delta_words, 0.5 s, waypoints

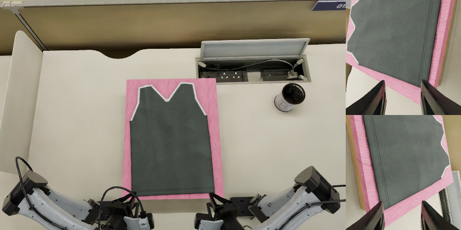R 123 926 14, -42 59 69, 14 -71 69, 40. L -123 927 18, 38 64 67, 20 65 -73, 40. Camera 1126, 0 95 31, 100 0 0

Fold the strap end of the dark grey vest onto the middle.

R right 9 down 14 away 76 tipnear 28 cw 35 tipleft 8 open 1 L left 17 down 16 away 94 tipnear 23 ccw 45 tipright 13 open 1
